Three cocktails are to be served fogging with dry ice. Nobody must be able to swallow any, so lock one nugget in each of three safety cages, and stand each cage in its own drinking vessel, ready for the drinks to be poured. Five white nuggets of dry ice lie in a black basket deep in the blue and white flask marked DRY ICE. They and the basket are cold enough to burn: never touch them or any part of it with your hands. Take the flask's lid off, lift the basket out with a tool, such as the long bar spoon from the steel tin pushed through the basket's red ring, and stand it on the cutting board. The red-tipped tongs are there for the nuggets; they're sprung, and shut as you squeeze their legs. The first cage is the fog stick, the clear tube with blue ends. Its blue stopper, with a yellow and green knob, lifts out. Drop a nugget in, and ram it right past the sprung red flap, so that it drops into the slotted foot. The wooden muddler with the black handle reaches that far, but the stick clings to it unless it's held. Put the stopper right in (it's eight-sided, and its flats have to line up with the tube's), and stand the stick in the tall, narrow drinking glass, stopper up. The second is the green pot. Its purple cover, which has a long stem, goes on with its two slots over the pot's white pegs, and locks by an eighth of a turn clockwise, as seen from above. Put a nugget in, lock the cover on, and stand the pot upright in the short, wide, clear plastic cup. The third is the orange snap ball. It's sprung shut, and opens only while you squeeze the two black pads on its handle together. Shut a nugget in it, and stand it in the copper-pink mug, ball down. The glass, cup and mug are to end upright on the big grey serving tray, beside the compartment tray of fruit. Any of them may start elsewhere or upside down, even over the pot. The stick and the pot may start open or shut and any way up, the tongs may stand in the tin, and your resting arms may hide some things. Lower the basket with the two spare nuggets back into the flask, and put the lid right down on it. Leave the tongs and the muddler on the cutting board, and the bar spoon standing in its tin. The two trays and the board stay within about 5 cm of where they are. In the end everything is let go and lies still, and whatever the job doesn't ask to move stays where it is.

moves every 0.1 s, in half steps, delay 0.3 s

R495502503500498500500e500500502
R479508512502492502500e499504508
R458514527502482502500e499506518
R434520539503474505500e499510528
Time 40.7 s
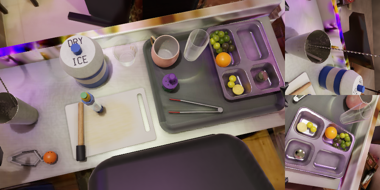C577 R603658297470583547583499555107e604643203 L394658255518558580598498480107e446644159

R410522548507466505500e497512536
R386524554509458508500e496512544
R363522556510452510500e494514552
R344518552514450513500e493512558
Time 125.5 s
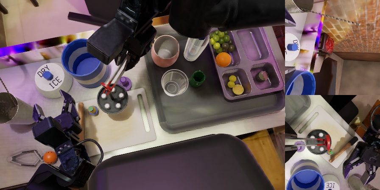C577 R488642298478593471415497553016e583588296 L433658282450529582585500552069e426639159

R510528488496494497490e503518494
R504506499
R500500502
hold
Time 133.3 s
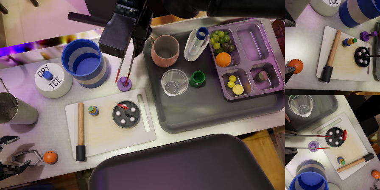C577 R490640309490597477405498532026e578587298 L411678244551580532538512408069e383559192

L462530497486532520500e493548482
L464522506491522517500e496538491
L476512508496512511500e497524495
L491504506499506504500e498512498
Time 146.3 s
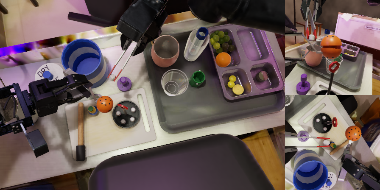C577 R491639307460586468418482554021e591601291 L462647289583538541476590465047e379592201

R508502479e510516488
R503502494
hold
hold
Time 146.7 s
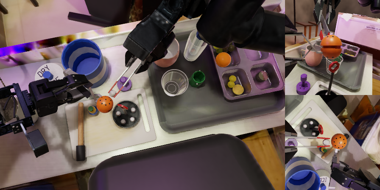C577 R493640298457584466422484560021e595608287 L462647289583538541476590465047e379592201

hold
L500500500500500500490
hold
L500500500500500500463
L500500500500500500466
L500500500500500500476
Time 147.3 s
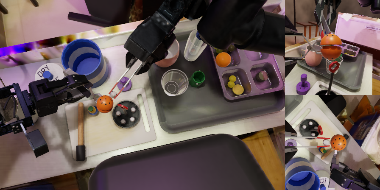C577 R493640298457584466422484560021e596609287 L462647289583538541476590465042e379592201

L500500500500500500485
L500500500500500500485
L500500500500500500485
hold
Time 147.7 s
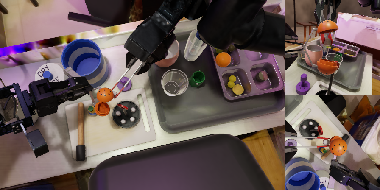C577 R493640298457584466422484561021e596609287 L462647289583538541476590465023e379592201

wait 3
R493500493
R484502487
R477502480
R476502477
R476502477
R483502485
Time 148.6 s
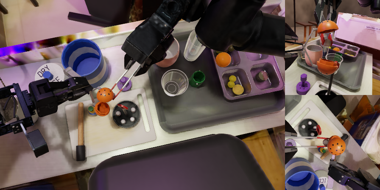C577 R491640296457584466422484561021e594609287 L462647289583538541476590465023e379592201

R483504485
R479508482
R483506483
R492506488
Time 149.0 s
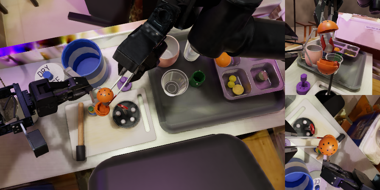C577 R488641293457584466422484561021e592610288 L462647289583538541476590465023e379592201

R495506495
R495506495
R496502497
R496502497500500502509
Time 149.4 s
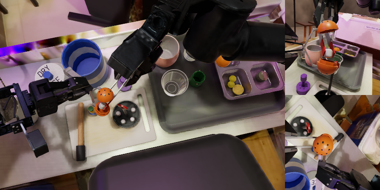C577 R486642290457584466422484561021e590611288 L462647289583538541476590465023e379592201

hold
hold
hold
hold
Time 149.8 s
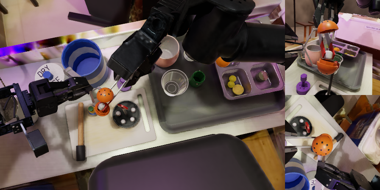C577 R486643290456583466422484561021e590611288 L462647289583538541476590465023e379592201

R505492507
R512486514
R518488522
R520492526
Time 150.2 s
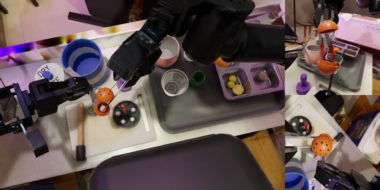C577 R486642290456583466422483560021e591611288 L462647289583538541476590465023e379592201

R520494526
R520494526
R520494526
R513496519
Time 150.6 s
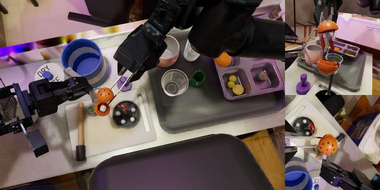C577 R489640294456583466422483560021e593610288 L462647289583538541476590465023e379592201

R516476523500502498490
R525456529
R539436519502502500489
R549428497502502500493
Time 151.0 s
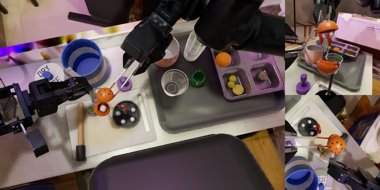C577 R492639298457583465422484560020e596608287 L462647289583538541476590465023e379592201

R563428477502500500494
R573430467502500500495
R580432464502502500495
R580432464504502501504e575448459
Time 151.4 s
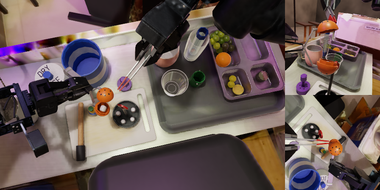C577 R502625297457583465422484561015e602602285 L462647289583538541476590465023e379592201

R564446473e560452462
R548458484
R524478492
R508492499
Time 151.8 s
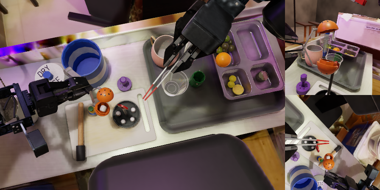C577 R517613290456583466422484561015e614596280 L462647289583538541476590465023e379592201

hold
hold
L500500500500500500521
L500500500500500500521
